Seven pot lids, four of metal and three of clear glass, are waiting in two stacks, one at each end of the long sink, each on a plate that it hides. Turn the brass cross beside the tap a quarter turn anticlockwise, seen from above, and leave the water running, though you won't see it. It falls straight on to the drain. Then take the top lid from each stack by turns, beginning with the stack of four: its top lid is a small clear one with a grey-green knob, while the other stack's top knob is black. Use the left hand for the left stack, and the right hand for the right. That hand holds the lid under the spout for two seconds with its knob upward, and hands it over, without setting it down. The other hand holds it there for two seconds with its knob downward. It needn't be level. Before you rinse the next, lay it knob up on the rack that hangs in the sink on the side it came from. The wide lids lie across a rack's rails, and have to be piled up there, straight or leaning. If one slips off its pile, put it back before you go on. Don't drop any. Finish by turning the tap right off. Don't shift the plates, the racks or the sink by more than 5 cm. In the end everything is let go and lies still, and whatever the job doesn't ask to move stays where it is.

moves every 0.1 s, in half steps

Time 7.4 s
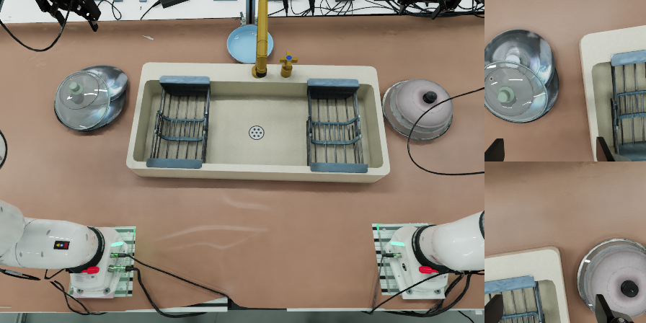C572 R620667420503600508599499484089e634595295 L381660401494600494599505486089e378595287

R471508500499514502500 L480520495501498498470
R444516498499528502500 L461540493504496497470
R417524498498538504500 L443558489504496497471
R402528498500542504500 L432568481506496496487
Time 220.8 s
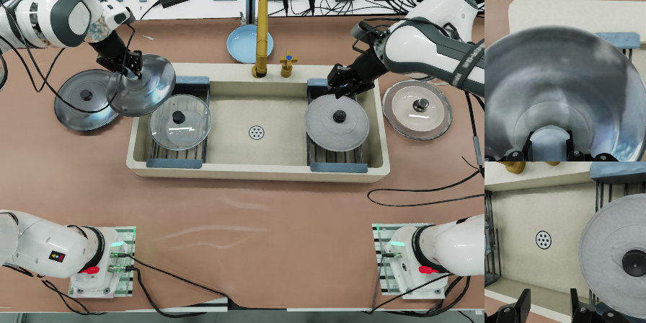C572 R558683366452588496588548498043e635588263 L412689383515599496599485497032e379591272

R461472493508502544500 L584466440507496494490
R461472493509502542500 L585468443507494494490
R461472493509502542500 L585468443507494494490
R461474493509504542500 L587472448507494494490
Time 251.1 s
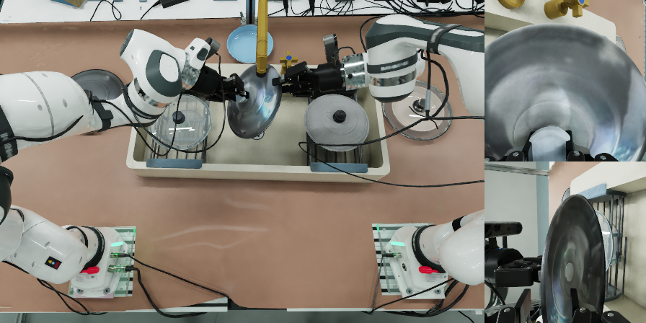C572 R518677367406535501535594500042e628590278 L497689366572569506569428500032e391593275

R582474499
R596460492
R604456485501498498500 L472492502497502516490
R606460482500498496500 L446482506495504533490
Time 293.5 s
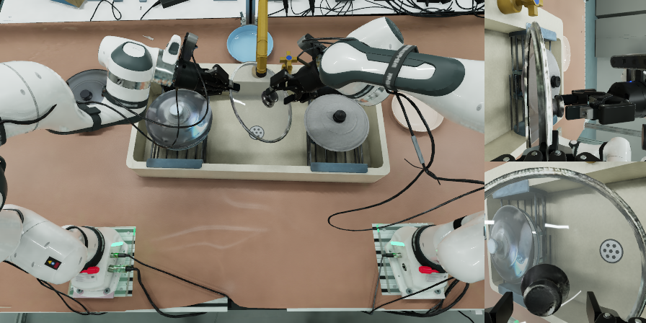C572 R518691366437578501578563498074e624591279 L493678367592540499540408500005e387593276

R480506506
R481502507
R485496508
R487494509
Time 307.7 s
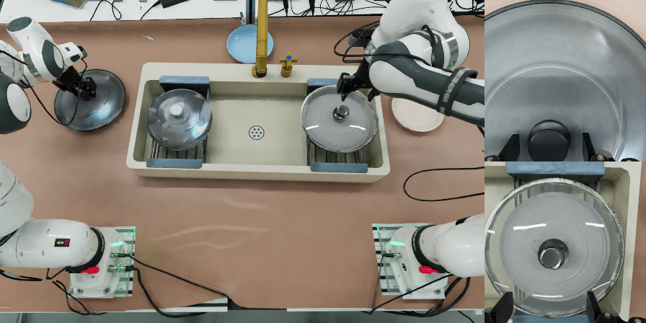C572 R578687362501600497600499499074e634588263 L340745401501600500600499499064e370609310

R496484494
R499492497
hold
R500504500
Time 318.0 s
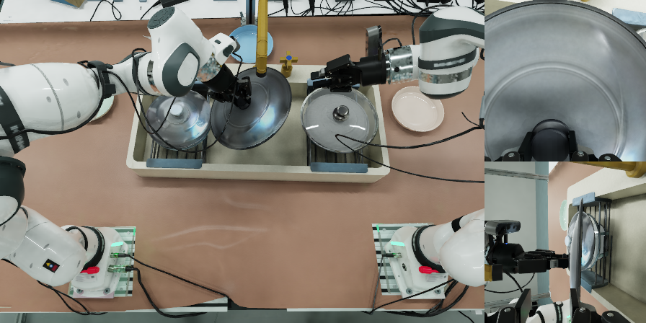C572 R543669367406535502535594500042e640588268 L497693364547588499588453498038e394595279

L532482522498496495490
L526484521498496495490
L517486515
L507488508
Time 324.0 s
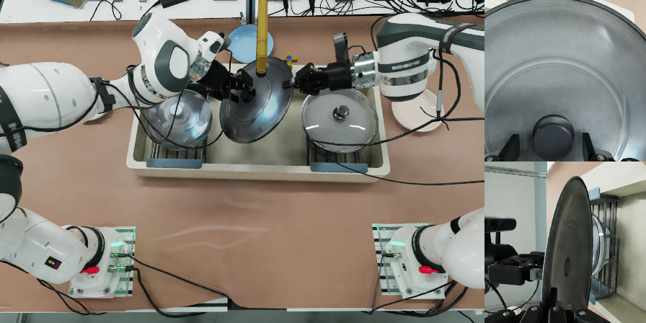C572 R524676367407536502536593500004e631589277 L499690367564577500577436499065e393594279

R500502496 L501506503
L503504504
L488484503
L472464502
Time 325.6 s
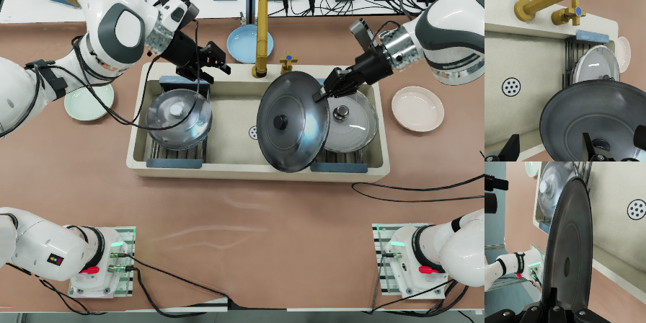C572 R543661346427564476561577519004e644588259 L482667369565576499576435500065e384590267

R505446456514466467496 L485504489502500505500
R492452461516466466496 L485502489502500505500
R476460467518464466496 L487498490
R466466469520464467496 L491496491
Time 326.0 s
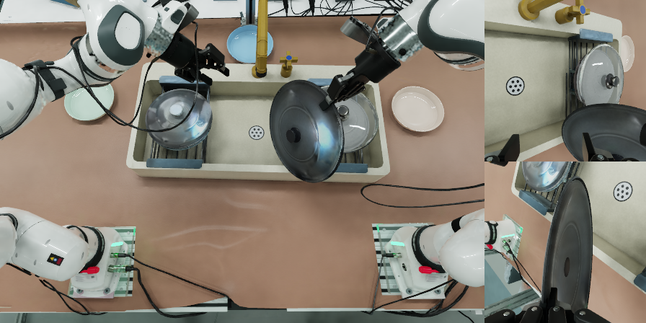C572 R544655337445578470569562537004e644588256 L480668368564577499577436500065e383590266

R453472473522464468496 L494496495
R442478477523462469496 L497498496
R429486482523462469496
R418492486523460469496
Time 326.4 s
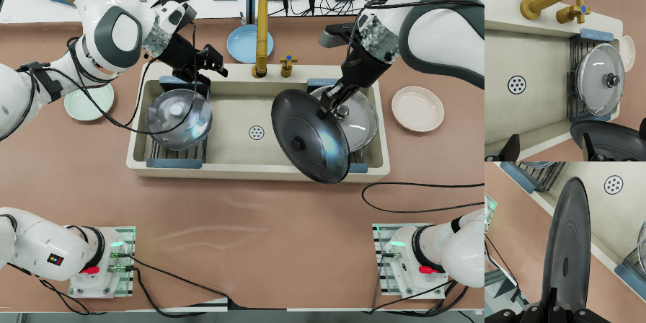C572 R541652329466590473570543557004e641588256 L479668367564577500577436499065e383590264

R407500491524460472497 L503502504
R400504497526460473497 L503502504
R394510499526460473497 L503500504
R392514500527460475497 L503500504
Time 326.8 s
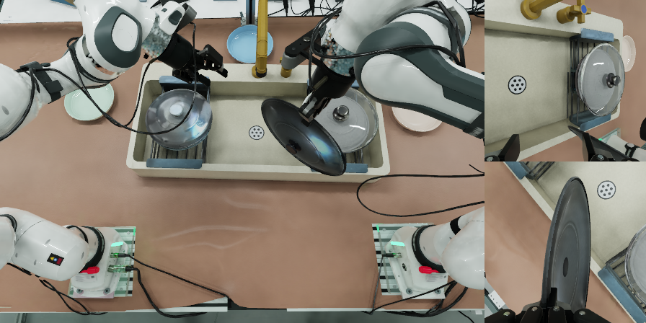C572 R532652325485598484563522574004e635588261 L479668367564577500577436500065e383590264

R388518502529460476497 L503500504
R386520503530460479497 L503500504
R387526506530462479497 L503500504
R386528508531462481497 L503500504
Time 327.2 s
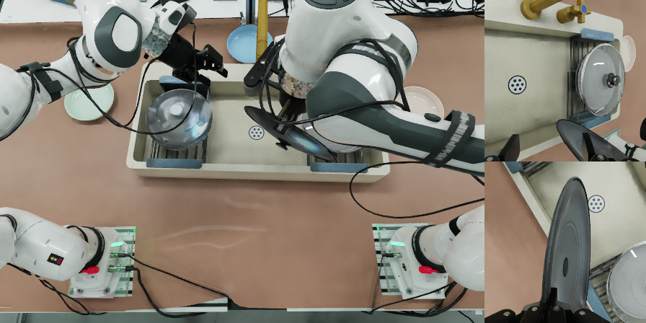C572 R521655324500600501550499587004e626589267 L479668367564577500577436500065e383590264

R388534511533462482497 L503500504
R390538512534460485497 L503500504
R393542516535460486497 L503500504
R395544517536460488497 L503500504
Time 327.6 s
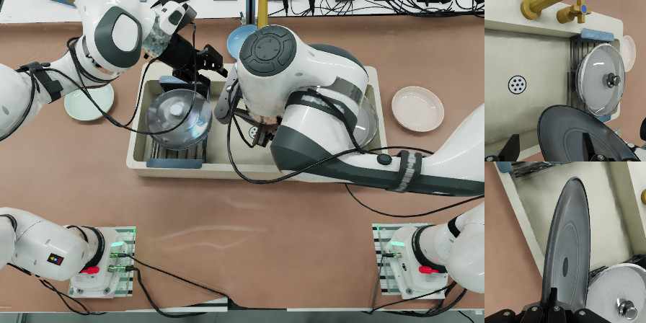C572 R512660325509597522533477591004e618591270 L479668367564577500577436500065e383590264

R405548519537460491497 L503500504
R413550521537460493497 L503500504
R429554524538460494497 L503500504
R444558525538460494497 L503500504
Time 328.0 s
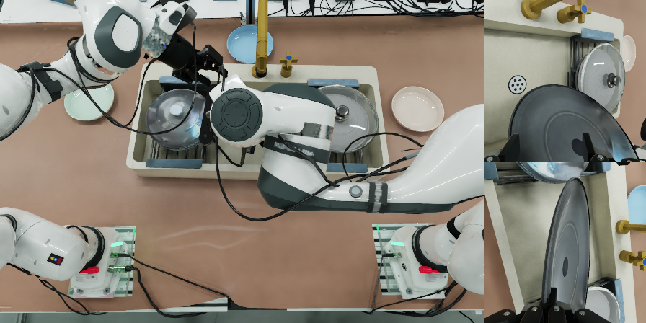C572 R504665329509590543516456588004e614592272 L479668367564577500577436500065e383590264

R466560526539460496497 L503500504
R482562525541460497497 L503498504
R505556527540460499497
R523546522538464500497
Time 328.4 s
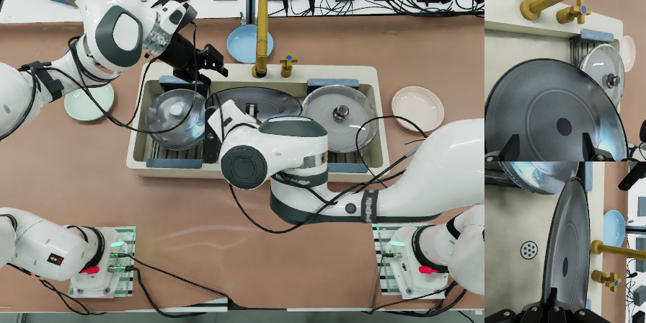C572 R502673335502578562501438578004e615592270 L480668368564577500577436500065e383590265

R532534517530468501497
R533522514524474500497
R529514509517478501497
R522510506514482502497
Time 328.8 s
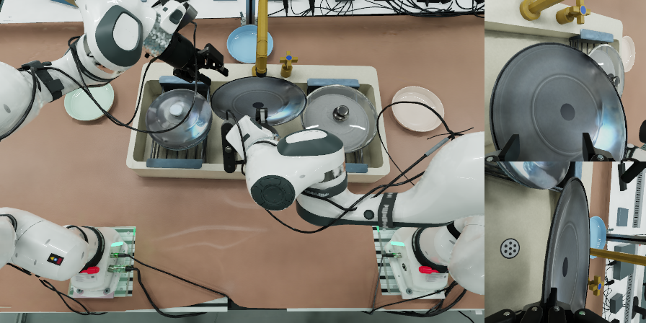C572 R508677338496570572495428569004e621590267 L480668368564577500577436500065e383590265

R514508504510482502497
R507508503508484502497
R504508502508484502497
R502508501508486502497
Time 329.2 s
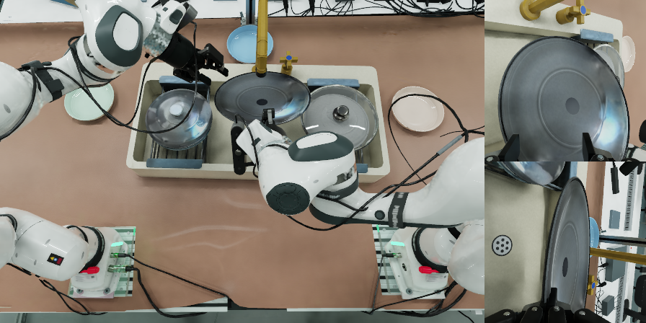C572 R512677340493566575493425565004e624589264 L480668368564577500577436500065e383590265

R502508501508486502497
R496506498504486500497
R493504497502488501497
R487502494502488501497
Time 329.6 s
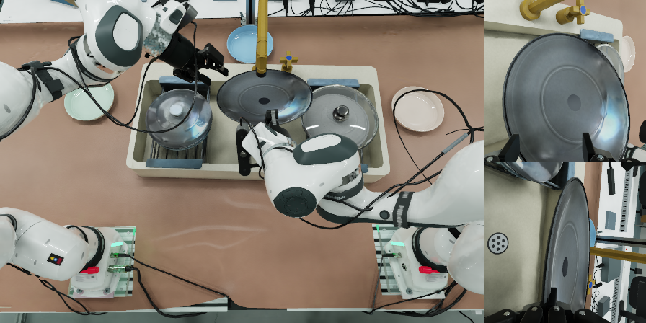C572 R513678340492564577492423563004e625589264 L480668368564577500577436500065e383590265

R485500495502490501497
R483500494500490500497
R483500494500490500497
R486500493500490500497
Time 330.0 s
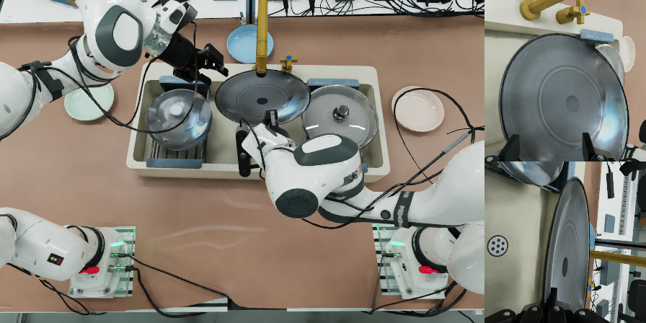C572 R512678340490563577491423563004e625589263 L480668368564577500577436500065e383590265

R491502496500494500497
hold
hold
hold
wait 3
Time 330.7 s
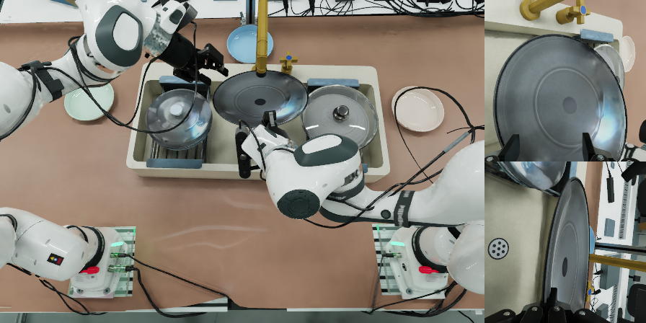C572 R512679339488563576490423563004e626589264 L480668368564577500577436500065e383590265

hold
hold
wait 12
R476490486488506497497
R452482475478514496497
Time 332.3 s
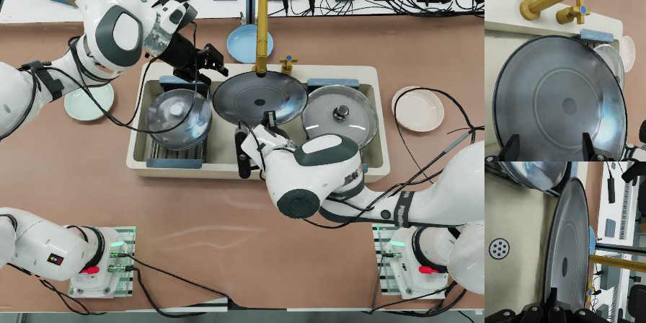C572 R511678339489565575490424564004e625589264 L480668368564577500577436500065e383590265

R436470463465524495497
R421468456458530496497
R425476458453532496497
R432484461449534496497
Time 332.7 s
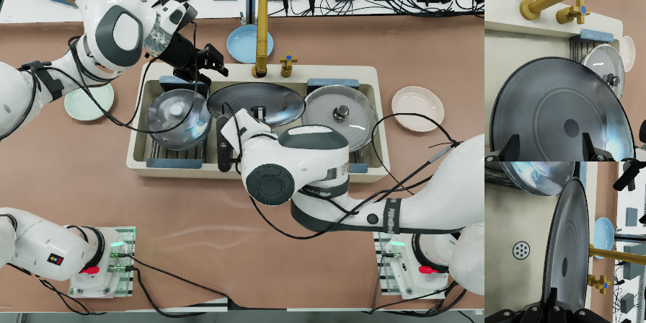C572 R505669332498577563499437577004e621590266 L480668368564577500577436500065e383590265

R454488467448534498497
R467488471447534499497
R486484473448534502497
R501482478447536504497
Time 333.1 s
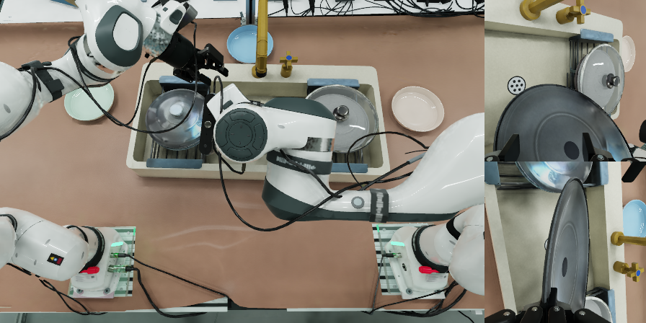C572 R502664327505590543514456589004e615592271 L480668368564577500577436500065e383590265

R518480486448536507497
R528478491449536509497
R540480495450536512497
R551478495452536513497
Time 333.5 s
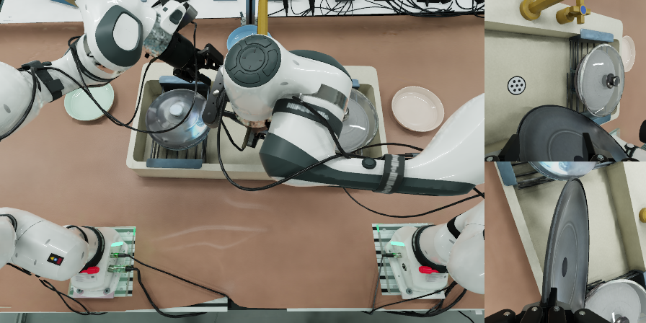C572 R507659326505598520532479592004e616592272 L480668368564577500577436500065e383590265

R563476497454536514497
R571474496455536516497
R576478498456536519497
R582484499457536520497
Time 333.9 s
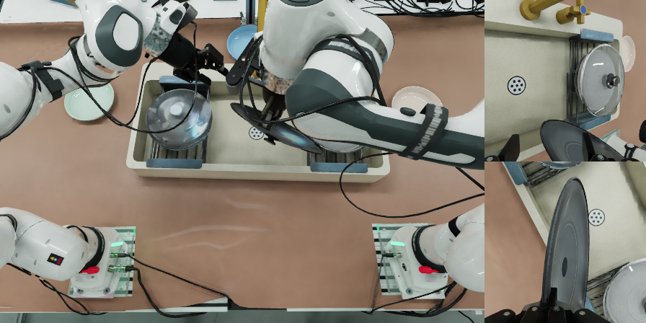C572 R516653327497600499549502587004e622590271 L480668368564577500577436500065e383590265

R585492503458536522497
R584496504460538523497
R581500507461538526497
R577504510461538526497
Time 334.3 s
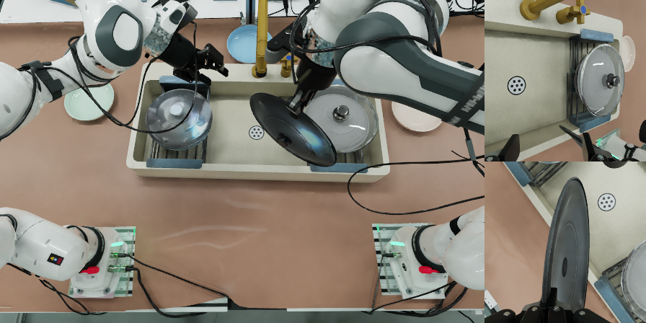C572 R528650330483597483562524575004e631588266 L480668368564577500577436500065e383590265

R568508515464538529497
R562512518465540532497
R551516524467540533497
R544520529469542536497
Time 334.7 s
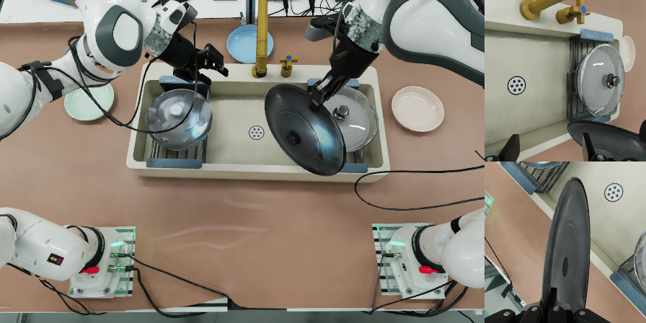C572 R538650334465590472568544558004e638588261 L480668368564577500577436500065e383590265

R532526535471542537497
R526528539473542538497
R514534544475544539497
R506536547475544539497
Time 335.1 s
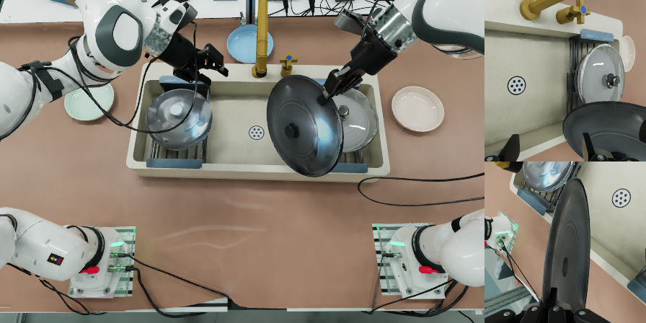C572 R543653341444578471567563539004e642588259 L480668368564577500577436500065e383590265

R493542552477544540497
R485546555479544541497
R472552560481542540497
R461558563484542539497
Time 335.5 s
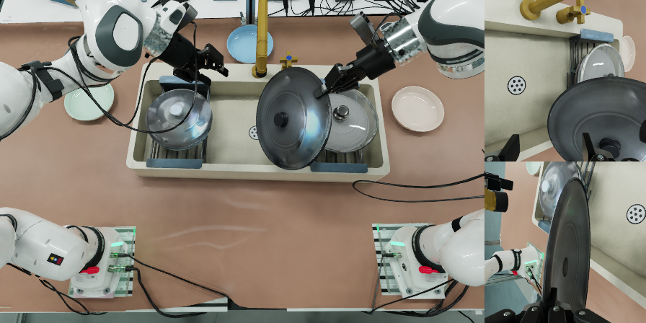C572 R541659349425562479559578521004e643588260 L480668368564577500577436500065e383590265

R451562567486538535497
R441566569485536533497
R438564566486532529497
R437560559488526525497
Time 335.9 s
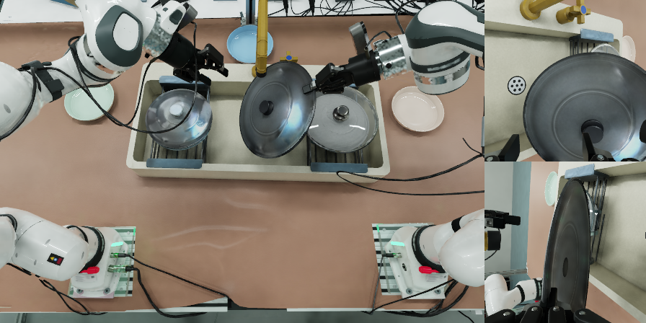C572 R535667357413548490547588510004e640588264 L480668368564577500577436500065e383590265

R443552550491522520497
R458536538491516514497
R464528534490514511497
R465520532492512512497
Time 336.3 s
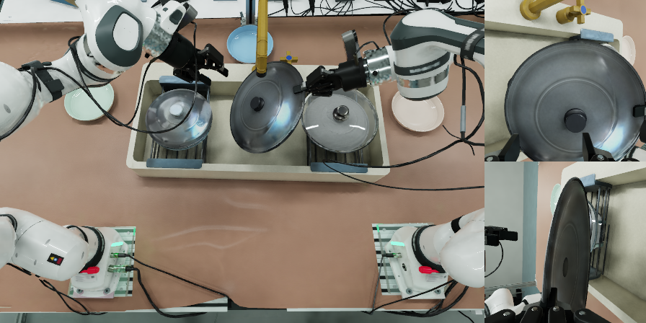C572 R531672361410542495542591506004e636588270 L480668368564577500577436500065e383590265

R464516534492512512497
R465518532493512510497
R466520530494510508497
R466520530494510508497
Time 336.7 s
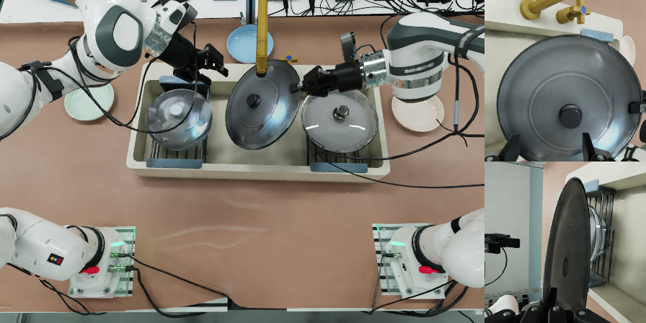C572 R529673363408539498539592505004e635588272 L480668368564577500577436500065e383590265

R466520530494510508497
R466520530492510507497
R469518528493508506497
R473514525493506506497
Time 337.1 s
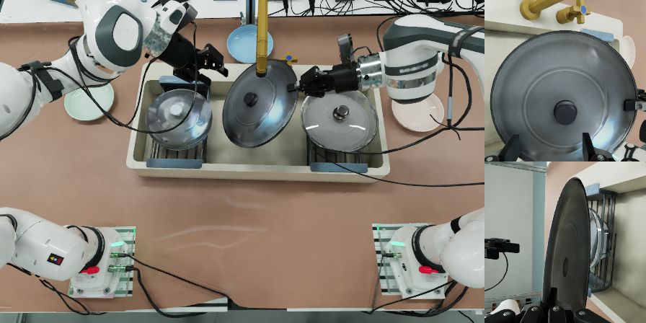C572 R527675364407537500537593504004e633589273 L480668368564577500577436500065e383590265

R476510522494506504497
R477508520494506504497
R478508518494506504497
R478508518494506504497
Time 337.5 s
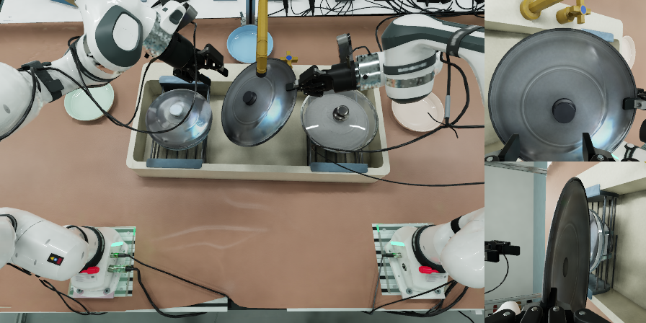C572 R526675365407537501537593503004e633589274 L480668368564577500577436500065e383590265

R482510516494504504497
R488510512
R496506509
R500500504
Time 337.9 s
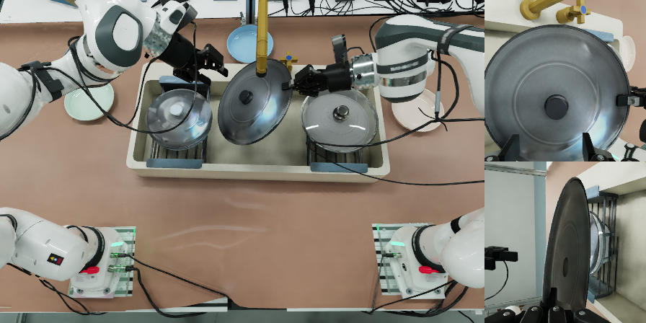C572 R523677367407536501536593500004e630590277 L480668368564577500577436500065e383590265

R504494502
R505492498
R506492496
R504494495
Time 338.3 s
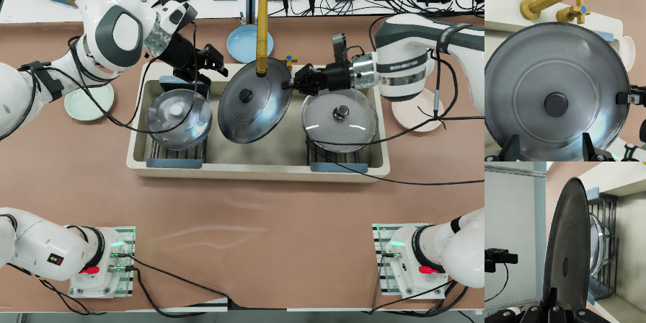C572 R524677368407536502536593500004e630590277 L480668368564577500577436500065e383590265

R503494493
R502494492
R502494492
R503494493
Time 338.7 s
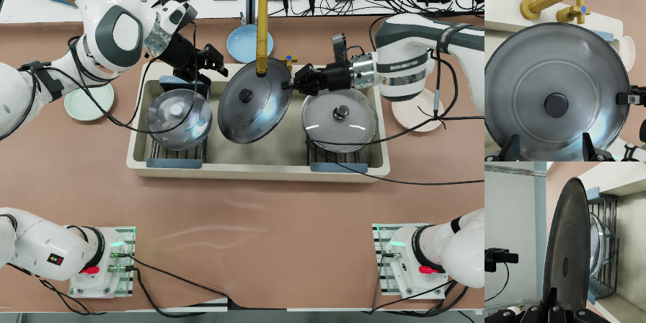C572 R523677367407536501536593500004e630590277 L480668368564577500577436500065e383590265

R504496495
R504496495
R504498495
R503500495
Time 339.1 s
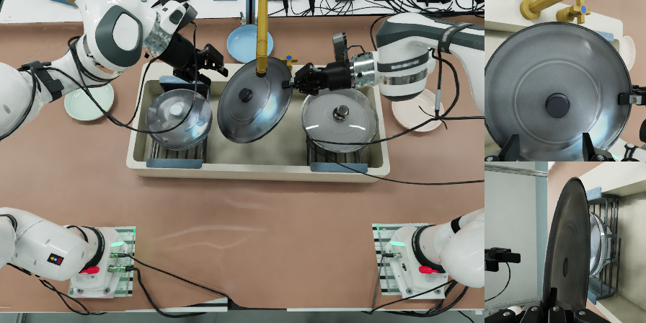C572 R524676367406535501535594500004e630590277 L480668368564577500577436500065e383590265

R503502495
R503504495
R502502496
hold
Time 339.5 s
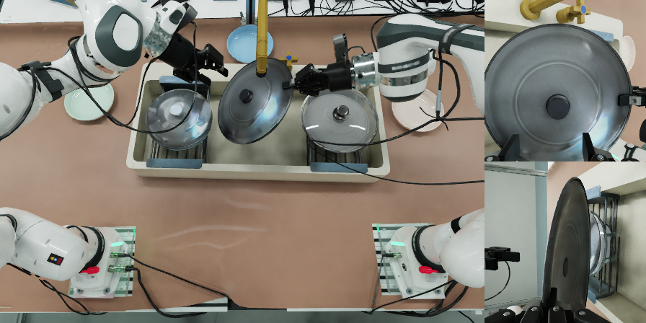C572 R524676367406535501535594500004e631590277 L480668368564577500577436500065e383590265

L520522500
L539544501
L556564502
L573578506500500500500
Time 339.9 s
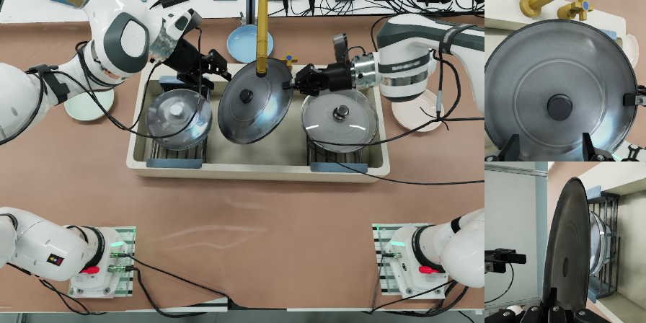C572 R524676367406535501535594500004e631589277 L483672366563578500578437499065e384590266

L577580510
L573572514
L566558516497498496500
L550536517
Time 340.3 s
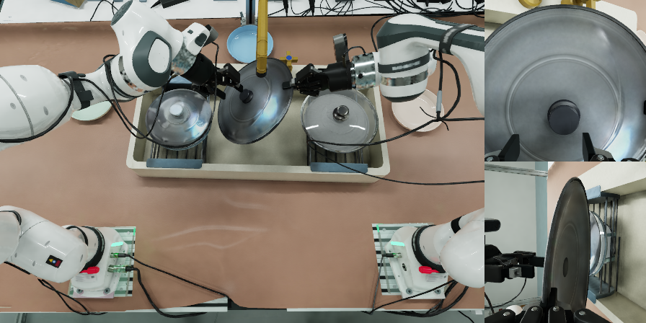C572 R524676367406535501535594500004e631589277 L490683365561580500580439498065e388592272

L546522520498498495500
L544516519499498493500
L544514519499498493500
L544516519499498493500
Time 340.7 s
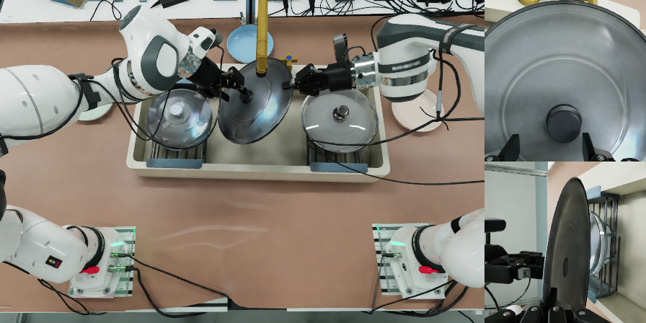C572 R524676367406535501535594500004e631589277 L492686365560580500580440498065e390592274

L544516519498498495500
L544516519496498494500
L542516518496498494500
L542518518498498495500
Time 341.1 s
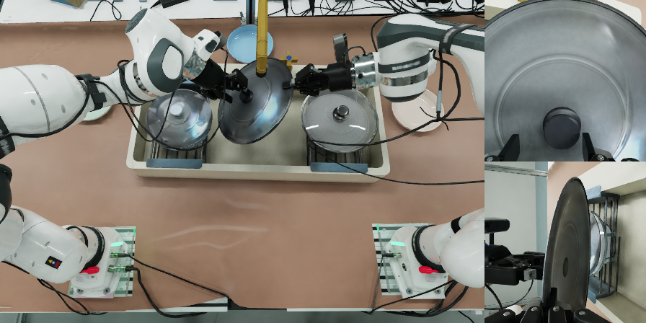C572 R524676367406535501535594500004e631589277 L495688365560580500580440498065e391593276

L538514518499498493500
L534508518499498493500
L529504518499498493500
L527500517499498493500
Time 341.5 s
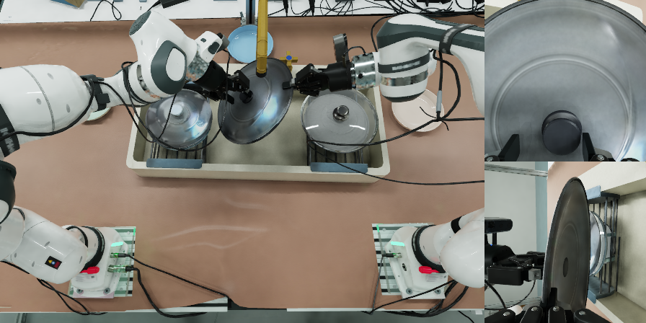C572 R524676367406535501535594500004e631589277 L496690366560580500580440498065e392594277

L527500517497498492500
L527500517497498492500
L524502516
L519504511
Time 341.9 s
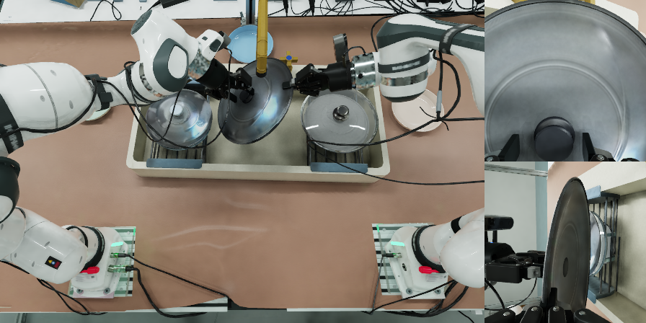C572 R524676367406535501535594500004e631589277 L498689367562578500578438500065e392594278

L510504507
L504502502
hold
L495496496
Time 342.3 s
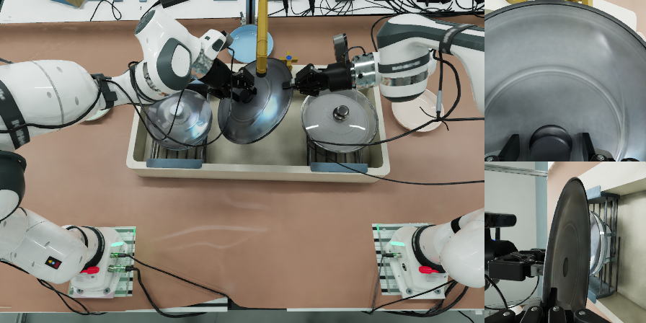C572 R524676367406535501535594500004e631589277 L500690368563578499578437500065e393595280

L495496496
L495496496
L495496496
L495496496
L495496496
L495496496
L495498496
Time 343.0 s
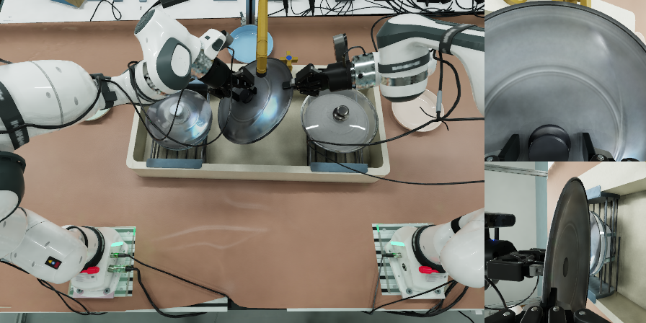C572 R524676367406535501535594500004e631589277 L500690368563578500578437499065e393595280

L495500496
L495502496
L495504496
L494504495
L495504496
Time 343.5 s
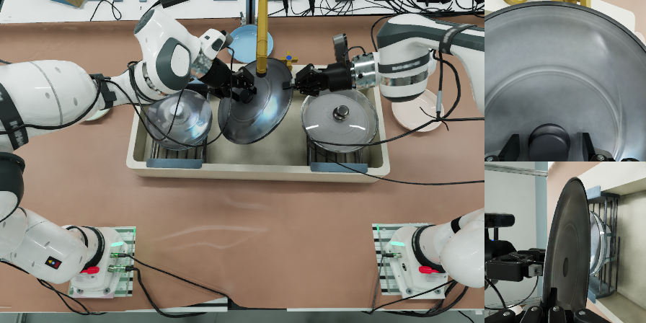C572 R524676367406535501535594500004e631589277 L499690368563578500578437499065e393595280

L495502496
hold
hold
hold
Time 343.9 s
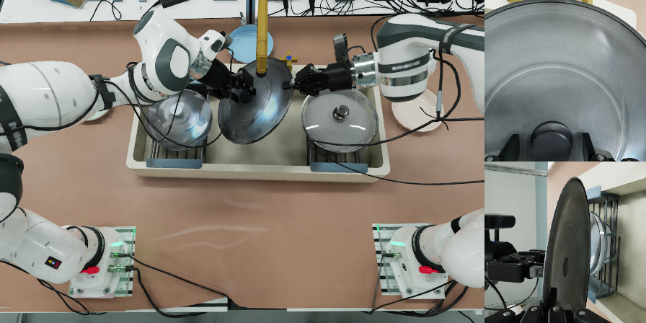C572 R524676367406535501535594500004e631589277 L499690368563578500578437499065e393595279

hold
hold
hold
L501500503500500500460
L501500503500500500460
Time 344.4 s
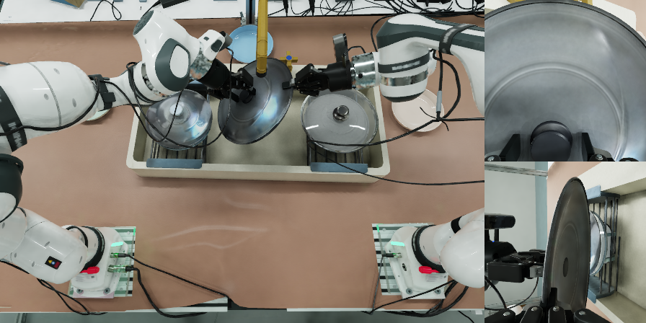C572 R524676367406535501535594500004e631589277 L499690367563578500578437499055e393595279

L501500503500500500460
L501500503500500500460
L501500503499500502462
L501500503499500502462
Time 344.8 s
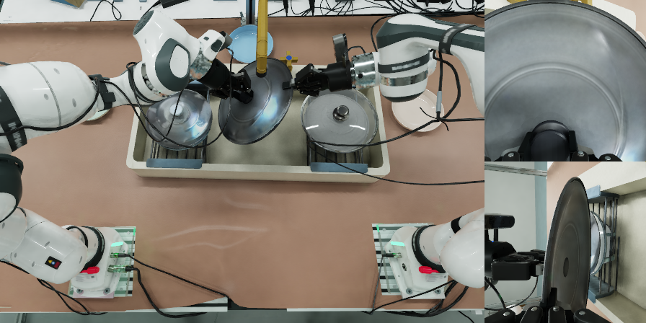C572 R524676367407536501536593500004e631589277 L499690367563578500578437499038e393595279

L501500503499500502462
hold
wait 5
R500500500500500500539
R500500500500500500539
